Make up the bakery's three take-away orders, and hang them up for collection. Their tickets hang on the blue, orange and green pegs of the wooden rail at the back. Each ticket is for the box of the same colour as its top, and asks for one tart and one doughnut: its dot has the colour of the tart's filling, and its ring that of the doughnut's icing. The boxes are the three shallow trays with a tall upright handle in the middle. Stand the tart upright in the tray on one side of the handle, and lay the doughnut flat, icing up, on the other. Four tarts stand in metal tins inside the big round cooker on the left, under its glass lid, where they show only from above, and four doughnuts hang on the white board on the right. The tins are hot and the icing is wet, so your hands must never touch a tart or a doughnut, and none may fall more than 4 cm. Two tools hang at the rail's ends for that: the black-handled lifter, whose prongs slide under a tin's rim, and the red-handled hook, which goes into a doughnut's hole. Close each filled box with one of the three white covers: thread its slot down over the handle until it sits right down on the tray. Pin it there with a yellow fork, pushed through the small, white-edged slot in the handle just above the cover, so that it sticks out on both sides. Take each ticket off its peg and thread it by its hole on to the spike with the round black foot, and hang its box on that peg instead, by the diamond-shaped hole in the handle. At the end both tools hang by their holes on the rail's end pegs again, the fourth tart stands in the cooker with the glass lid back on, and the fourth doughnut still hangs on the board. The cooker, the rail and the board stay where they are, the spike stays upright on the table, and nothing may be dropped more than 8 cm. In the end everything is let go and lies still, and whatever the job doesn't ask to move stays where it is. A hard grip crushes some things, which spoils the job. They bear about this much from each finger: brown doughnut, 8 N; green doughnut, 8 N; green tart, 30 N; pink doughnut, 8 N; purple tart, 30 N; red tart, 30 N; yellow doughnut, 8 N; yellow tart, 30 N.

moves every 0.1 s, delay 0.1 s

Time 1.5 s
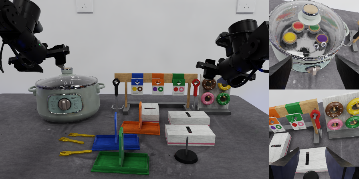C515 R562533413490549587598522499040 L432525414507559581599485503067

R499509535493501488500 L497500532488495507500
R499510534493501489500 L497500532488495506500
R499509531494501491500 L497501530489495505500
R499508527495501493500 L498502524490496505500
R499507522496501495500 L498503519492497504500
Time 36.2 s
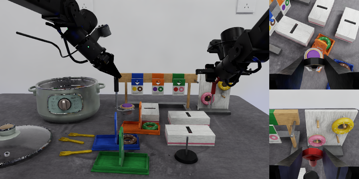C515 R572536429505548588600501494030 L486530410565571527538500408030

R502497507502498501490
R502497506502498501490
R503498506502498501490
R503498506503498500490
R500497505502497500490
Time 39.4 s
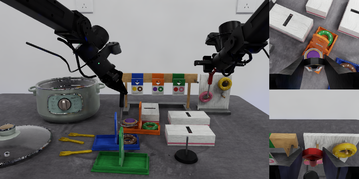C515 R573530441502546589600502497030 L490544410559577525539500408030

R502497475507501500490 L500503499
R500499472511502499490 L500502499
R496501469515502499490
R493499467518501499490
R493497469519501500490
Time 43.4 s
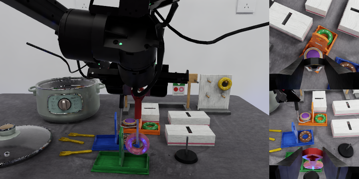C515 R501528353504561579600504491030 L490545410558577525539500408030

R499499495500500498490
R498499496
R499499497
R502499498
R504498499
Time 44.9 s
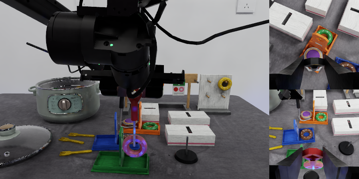C515 R499528351505561579600502491030 L490545410558577525539500408030

R498515504495500500490 L494500497500501500490
R497530507490499501490 L488500495500502500490
R497533503497500501490 L483498494
R496525496507500501490 L482497494
R496514496515500500490 L484497495
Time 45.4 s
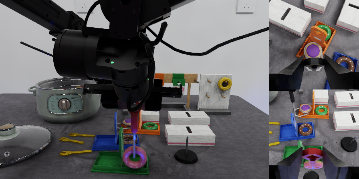C515 R499537352506563577600502491030 L486545408559577523538498408030

R498505500517500500490 L487497496
R499504505516500500490 L490492497501500500490
R500507508514499498490 L492487497502500499490
R498512517503499499490 L489477498502496498490
R496515523494499501490 L486470499502492499490
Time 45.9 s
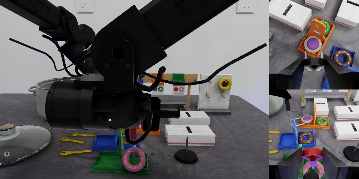C515 R498541353506544589600501493030 L481541406560577524539499408030

R496512529488499502490 L482466502501486500490
R496510529486498500490 L480464506501483501490
R497506523489497500490 L482472507501485501490
R499504516487498500490 L482474508501483501490
R501503512484498499490 L480473510501480501490
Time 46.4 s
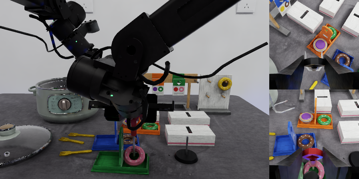C515 R498545366506557582600502492030 L474527407555576536556499417030

R502503503482499500490 L477470513502477500490
R500505492482499501490 L477472515502476500490
R498507490482499501490 L477477515501476500490
R499508494482499501490 L477480515501476501490
R501506499483500501490 L478482515501476501490
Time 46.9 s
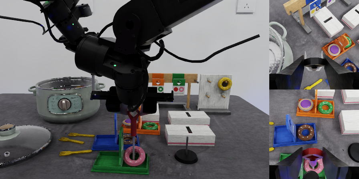C515 R499545367505575566600501492030 L466516412540575552580500440030

R501502502484500501490 L478484515502477500490
R500496495491500501490 L479486515502477500490
R500493486497500500490 L480486515502477501490
R501488482501500500490 L479488515502476501490
R503483486503501501490 L479490513502476501490
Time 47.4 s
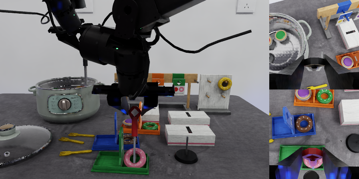C515 R499544364505584555600500491030 L458510419520575563595500470030

R503481490505500501490 L478492513502476501490
R502481492506500500490 L479493513502476501490
R505478499506499500490 L479494513502476501490
R510476506506498500490 L479495512502476501490
R515478518507498500490 L481497510503478502490
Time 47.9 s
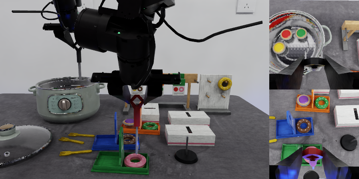C515 R501535361505579561600501491030 L450508425497575566600500504030

R518482527507498500490 L483498509503480502490
R517487527506499500490 L486497508502483502490
R515490527506498500490 L486498507502484501490
R516492529506498500490 L485500505502483502490
R517492530505498500490 L486501505502483502490
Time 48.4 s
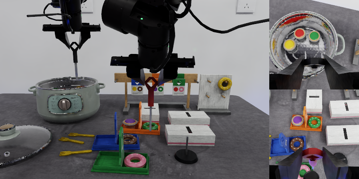C515 R510527372504572569600502492030 L445509429480574564595500530030

R516492531505498500490 L486502505502483503490
R515494532505497501490 L486503505502483503490
R513496530505496501490 L486503505502484503490
R512497530505496501490 L487505504502484502490
R513497532505496501490 L488506503502483503490
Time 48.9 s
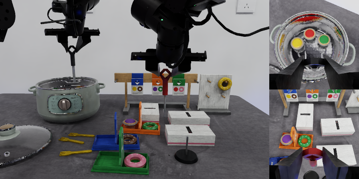C515 R520524386505566575600501493030 L441512431466574558586500551030

R513497532505496502490 L488507502502484503490
R513497532506496502490 L489510501502484503490
R513498533506496502490 L489511501502483503490
R513498532506496502490 L491511501502484503490
R513500532506496501490 L493515499501485503490
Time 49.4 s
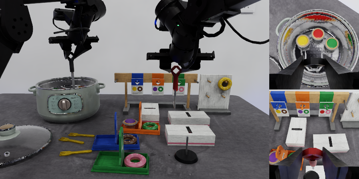C515 R531524400505560580600500494030 L439519432454574549572499569030

R513501533506496501490 L495517498502486503490
R513501532506496501490 L497518498502488503490
R514502532507496502490 L496509498502492504490
R515504533507496502490 L495501499501496504490
R514505532506496502490 L493496500501498504490
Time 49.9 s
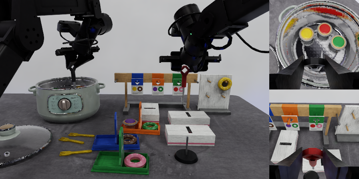C515 R541526414505554584600500494030 L440527432448574542561498579030

R514506530506496502490 L493496500501498504490
R515508530507496502490 L493496500501499504490
R515509529507496501490 L493496500501499504490
R514511527506496501490 L495497501501499503490
R512511523506496501490 L497497501
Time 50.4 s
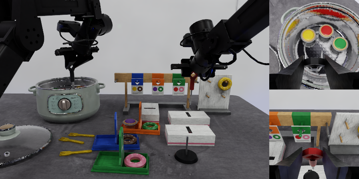C515 R551532427505548588600500494030 L439527432445573541560499580030

R511511520505496501490 L498498500
R507507516505496502490
R505505512504497502490
R503505509503497501490
R503505507503498501490
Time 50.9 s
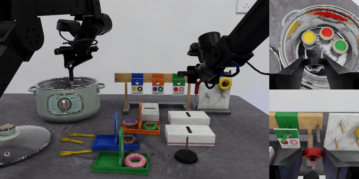C515 R558538434504545589600501495030 L438526432444572542560499580030

R502504506503498501490
R501503506502497501490
R501502506502497501490
R501502506502497501490
R501501506503498501490
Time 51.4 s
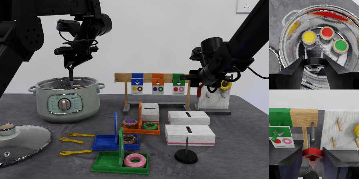C515 R561541436505545589600500494030 L438526432444572542560500580030

R499499505503498501490
R497497504503497501490
R497497503502497501490
R497497502502497501490
R497497502502497501490
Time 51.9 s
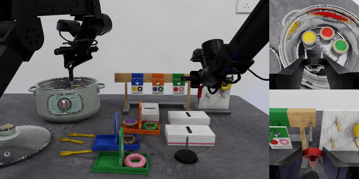C515 R562542437506544590600500494030 L438526432444572541560500580030

R496497502502497501490
R497498501
hold
hold
hold
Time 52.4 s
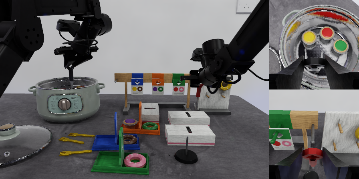C515 R561541437503543590600501496030 L438526432444572542560500580030

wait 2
R499503508496500500490 L501508502
R499506516491500501490 L502515503502500500490
R500506520487500501490 L502519503
R501505520485500501490 L502518503502501500490
R501504517487500501490 L498512504
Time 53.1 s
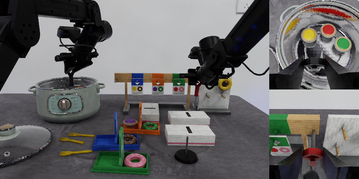C515 R561542444502551586600502496030 L438532432444572542559500580030

R501504513489501500490 L494507504500501499490
R500505508493501500490 L485502505
R500505505498501501490 L481500506499502499490
R500503502 L480501508
L481501509
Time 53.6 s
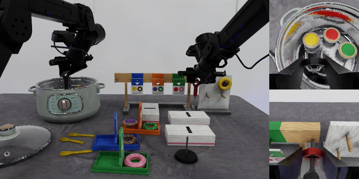C515 R561544449502560580600502496030 L431534434444571542559499581030

R500500500500500500514 L481501511
R500500500500500500510 L482501513
R500500500500500500508 L486501512499501500490
L490502510
R501496491499501500500 L495497503
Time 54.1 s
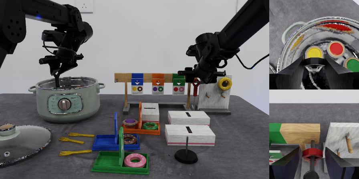C515 R561543450502560580600502496039 L422534439444571542559499581030

R501490483498501500500 L498490499498501500490
R500480477500501499500 L502485497
R498476475503501499500 L504485495499500501490
R494482475506502499500 L510480493500502502490
R490487477508502499500 L516473492501504503490
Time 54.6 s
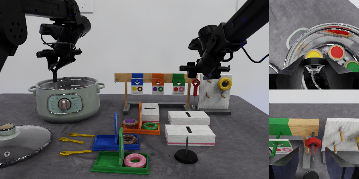C515 R560537441503559581600502496039 L421528438443571541559501580030

R483499484509502499522 L521468491502510501490
R479506490510502499522 L522467490502516499490
R484507494508502499513 L518475494501515499490
R482510501508501500500 L519480493500517499490
R478516507509501500500 L522483488499521499490
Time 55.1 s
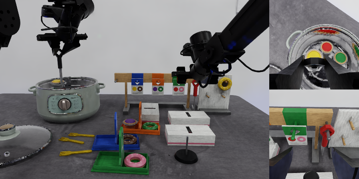C515 R552539434505549587600500495061 L429515433450569552572499570030

R475522512506499500500 L524479485500524499490
R478521516505499500500 L523478486502524499490
R488509512504500500500 L522485487501524500490
R495499505 L522488487500525500490
R499494503 L522489486501525500490
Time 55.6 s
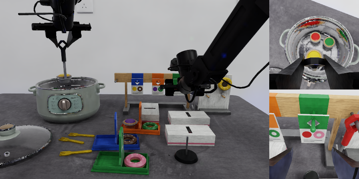C515 R544549439503543590600500497061 L437507425470570565591500542030

R500495502 L521491486501525500490
R500497501 L521493486501525500490
R500498501 L520494486501525499490
R500498500 L520496485502525499490
L520497485502525499490
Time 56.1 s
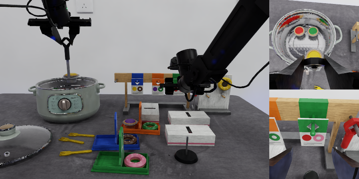C515 R544548439504542591600500496061 L444505416494571570600500508030

L521499485502526499490
L521500485502526499490
L521501484502526499490
L522503483503525499490
L522505482503525499490
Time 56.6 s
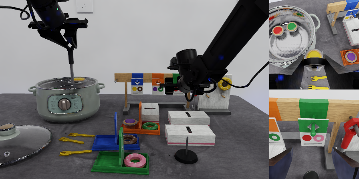C515 R544548439504542591600500496061 L450508407519572567596500472030

L522506482503526499490
L522508482503526498490
L523509481503526498490
L525512479503526498490
L526515477503526498490
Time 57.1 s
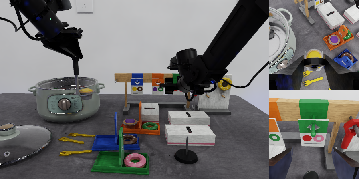C515 R544548439504542591600500496061 L457515397541572556581500441030

L524517478503523498490
L521515481503519497490
L518511485504516497490
L516505490504512497490
L514503492503510497490
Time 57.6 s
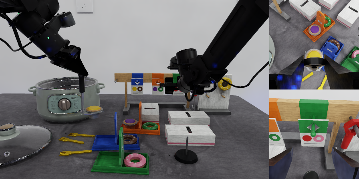C515 R544548439504542591600500496061 L464525388553573543563501422030

L511502493502507497490
L510502494501506497490
L510501495501506497490
L510500495502506497490
L510500495502506497490
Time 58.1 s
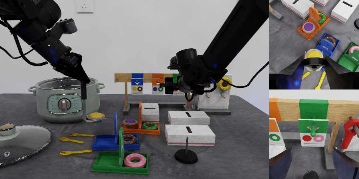C515 R544548439504542591600500496061 L465529385555573540558501419030

L510500495502505497490
L510500495501505497490
L508497497501504497490
L507495499502504497490
L507494499502504497490
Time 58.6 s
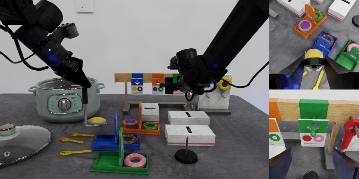C515 R544548439504542591600500496061 L466532383555574539556501417030

L507494499502504496490
L507494499501503496490
L507494499501503496490
L505495499501502498490
L503496500
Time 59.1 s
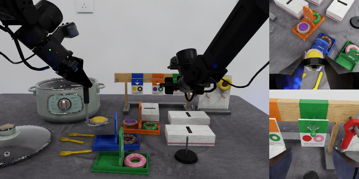C515 R544548439504542591600500496061 L468531383558572538555500416030

L502497500
L501498500
hold
hold
R500504508499499500500 L502506502
R499508516 L503513504501499501490
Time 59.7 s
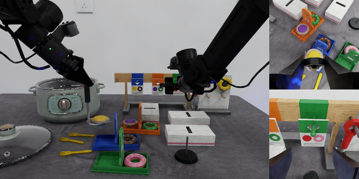C515 R544548440504542591600500496061 L468530383559572538554500416030

R501512522 L505523504500498502490
R501514523 L506529503498498503490
R501511519 L505526503497498504490
R501508513 L504522503497498504490
R500504507499499500460 L504517502497499504490
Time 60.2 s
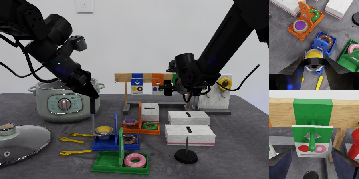C515 R544552448504542591600499496061 L472540384556574537553501415030

R500502503499499500460 L504516500497500503490
R500502501499500500460 L501511499498499502490
R500502501499500500460 L499505500
R500502501499500500460 L498504500
R500502501 L498504499
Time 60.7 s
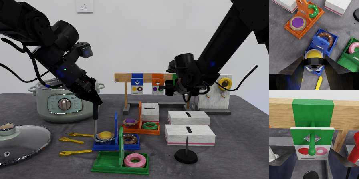C515 R544552449504542591600499496048 L473544384555576535553501415030

R500498500 L498504499
R501493500 L498504500
R501493494501500501490 L498503500
R500492489 L498503499
R500496478501501501490 L499502499
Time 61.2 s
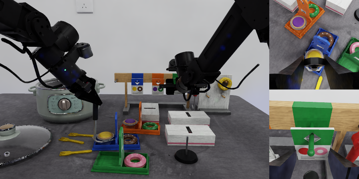C515 R545551448504543590600499496048 L473544384554576535553501415030

R499498470
R498499466496501501490
R500499465492501501490
R499499462488501501490
R499502460486501501490
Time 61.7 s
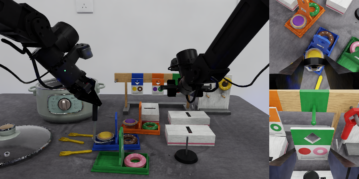C515 R543550434503549587600500497048 L473545384554577535554501416030

R497502459483501501490
R496501459482500501490
R496502458480500501490
R495502458479500501490
R496503457477500501490
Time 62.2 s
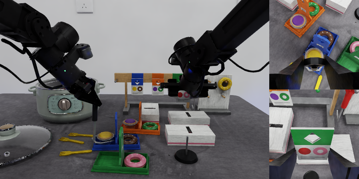C515 R541550416501570571600501497048 L473545384554577535554501416030

R496503456476500501490
R497503456476500501490
R496504455476500500490
R497504455476501500490
R497505455476501500490
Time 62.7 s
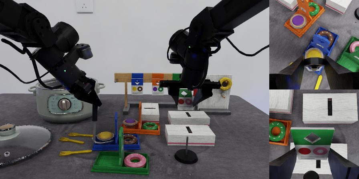C515 R538551397499591542600503497048 L473545384554577535554501416030

R497506455476501500490
R497506455476500499490
R497507455477500499490
R497508456479501499490
R499504471486501499490
